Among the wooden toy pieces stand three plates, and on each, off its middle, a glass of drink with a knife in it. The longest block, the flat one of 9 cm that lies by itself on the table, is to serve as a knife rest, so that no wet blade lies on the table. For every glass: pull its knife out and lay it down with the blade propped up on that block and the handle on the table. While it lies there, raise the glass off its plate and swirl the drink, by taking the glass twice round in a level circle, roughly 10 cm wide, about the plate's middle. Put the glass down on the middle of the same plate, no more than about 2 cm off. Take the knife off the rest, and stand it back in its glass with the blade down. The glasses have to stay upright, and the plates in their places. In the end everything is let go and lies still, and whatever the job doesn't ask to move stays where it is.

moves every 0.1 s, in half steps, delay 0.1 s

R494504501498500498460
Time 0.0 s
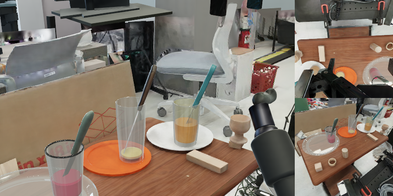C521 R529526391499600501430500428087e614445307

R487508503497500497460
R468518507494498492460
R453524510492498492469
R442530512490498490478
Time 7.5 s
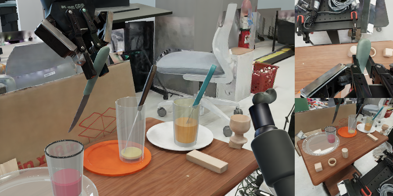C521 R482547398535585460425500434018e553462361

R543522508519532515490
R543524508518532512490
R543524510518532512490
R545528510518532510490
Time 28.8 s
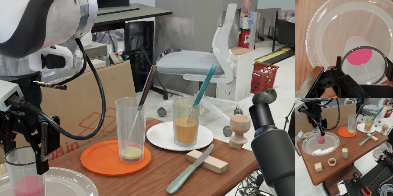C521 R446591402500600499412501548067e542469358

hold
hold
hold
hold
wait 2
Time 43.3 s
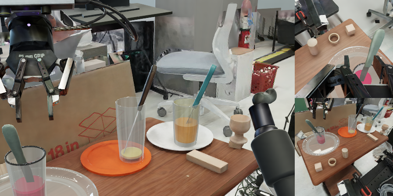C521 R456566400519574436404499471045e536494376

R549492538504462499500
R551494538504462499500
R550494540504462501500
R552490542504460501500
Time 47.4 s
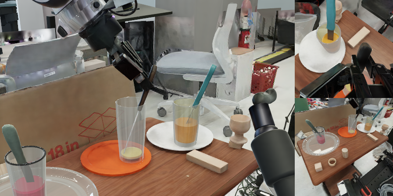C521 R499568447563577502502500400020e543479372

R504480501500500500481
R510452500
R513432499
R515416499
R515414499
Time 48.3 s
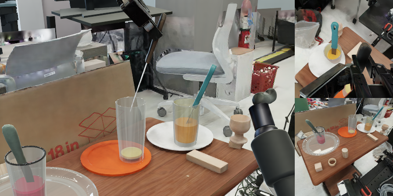C521 R504538447563578502502501400019e548470368

R506464501
R502490500
R500504500
hold
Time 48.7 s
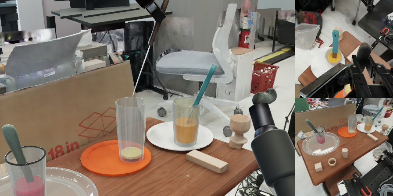C521 R505534447563577501502500400019e549469368

hold
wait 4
R502496500502504502490
R502490498501510506490
R510484490500522510490
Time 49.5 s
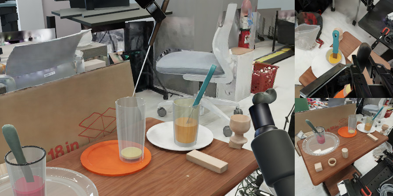C521 R505533447562578501499501400019e550468368

R518478484499530514490
R524488475500534516490
R525496469502534517490
R526508465503534515490
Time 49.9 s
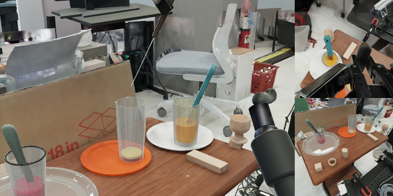C521 R510530443552584488475501403019e555464367

R524512466505534515490
R522516468505534515490
R522518466507534516490
R520520466507534516490
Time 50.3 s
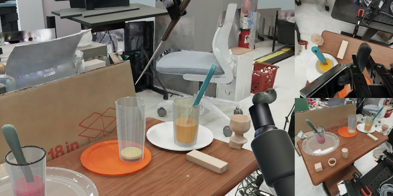C521 R514532437539590480451501413019e564455362

R518522465509534516490
R518524465509536514490
R516526465510536512490
R514528464511534513490
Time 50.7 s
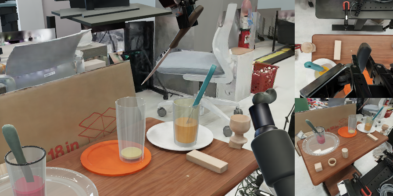C521 R518536430524594477430501428019e574448354

R514530466512534511490
R514532464512534511490
R511532468512534511490
R507534467514534509490
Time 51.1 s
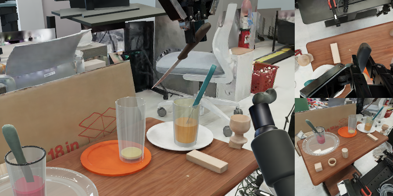C521 R520542424512597481414501448019e582443345

R508536465515536507490
R504540466515536507490
R503542470515534505490
R500542471515534505490
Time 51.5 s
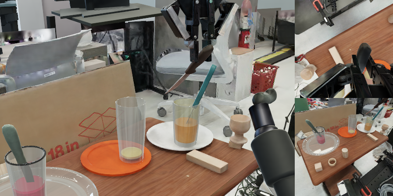C521 R521550418503599489404500473019e589441337

R500544473516534503490
R497548475516534502490
R497550479516534500490
R492554482518534500490
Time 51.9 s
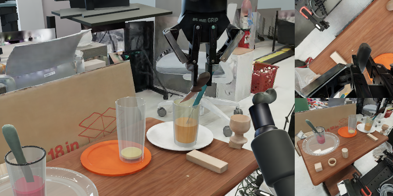C521 R521559413501600500400501498019e591440333

R493554486518534500490
R490558492519534498490
R486560499519534496490
R482564506520532494490
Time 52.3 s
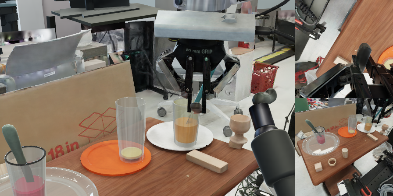C521 R518571411503599512403500523019e587441335

R482564508520532494490
R480564516522530493490
R479564522523530491490
R479562528523528489490
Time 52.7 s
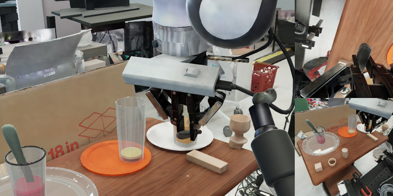C521 R515584413512596525411500545019e577445345

R479560530523526487490
R480556533524526485490
R482556533522524484490
R488532524514514491490
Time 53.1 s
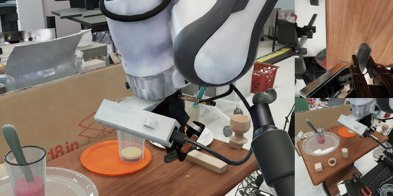C521 R512596419528589535421500561019e566452355

R489526520512512490490
R496524518512514490490
R491536521513512489490
R491528514508508494490
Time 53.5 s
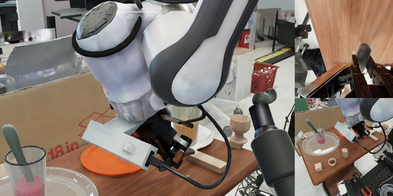C521 R510603423537584540426500568019e558458360

R500516510505506495490
R499512504
R498520500
R498518502502502498490
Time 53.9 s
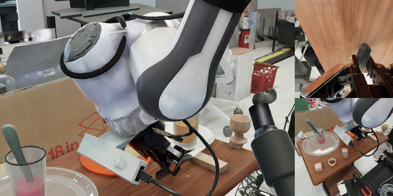C521 R510606424540582541428501569019e553462362

R500514502
R498516500
R498516502502502498490
R499508504
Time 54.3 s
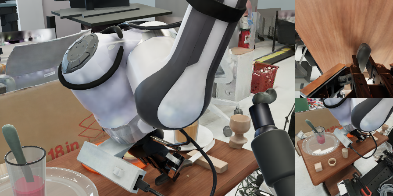C521 R510609425541581541429500570019e551464363

hold
hold
hold
hold
R500500498500500500525
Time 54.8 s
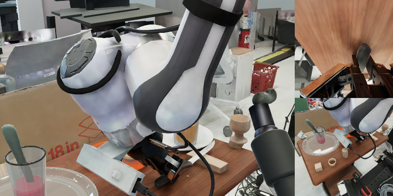C521 R510609425541581541429500571019e550465364

R500502498500500500525
R500502498500500500525
R500502500500500500516
R497490497500500500507
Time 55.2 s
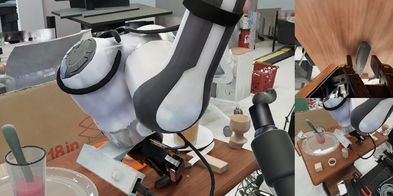C521 R510609425542581542429500571044e551464363

R493478494
R483448486
R474430480498500502500
R450420485498500502540
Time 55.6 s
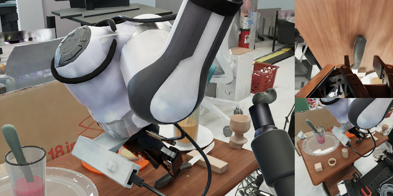C521 R506600423541581542429499570044e552461360

R436424492498500498540
R426436508498500498540
R426444520498500498532
R443450545495500503523
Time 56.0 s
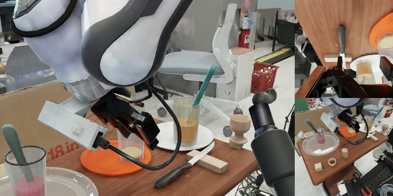C521 R492585424540581542428499570073e553459357

R454452557493500505514
R472454563490498508505
R482458564490498508500
R490468553490500506500
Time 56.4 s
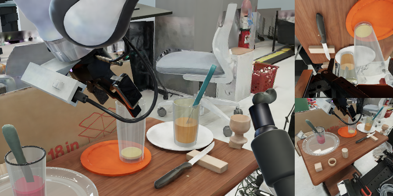C521 R486575437536585539428499569088e553460360

R491472547493500505500
R495488523
R496500507
R499506496
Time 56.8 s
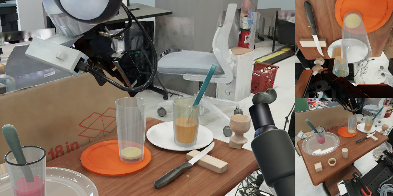C521 R485571443535586536428500569088e554461362

R498504498
hold
hold
R506522508
R516544518
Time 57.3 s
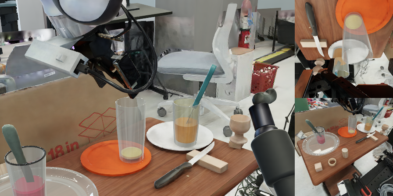C521 R485572442535587536428500570088e554462363

R521556523
R518548522
R510530512
R508522510
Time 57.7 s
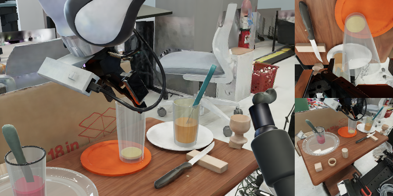C521 R489582446535587536428500570088e553464366

R506516510500498500462
R505510507500498500462
R501504504500500500465
R500502502500500500475
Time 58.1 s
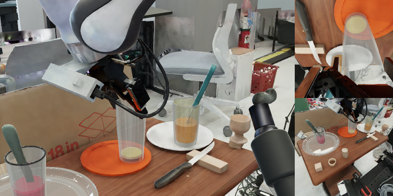C521 R490584447535587536428500569066e552465367

R500502502500500500484
R500502502500500500487
R500494502500500500487
R500486502500500500487
R508470500
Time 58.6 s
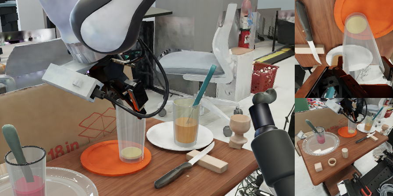C521 R490584448534587536428500569064e553464366

R519456496
R524462493
R524478493
R513496497
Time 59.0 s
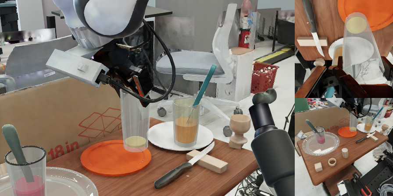C521 R493577447535587536428500570064e556461364

R504498499
hold
hold
hold
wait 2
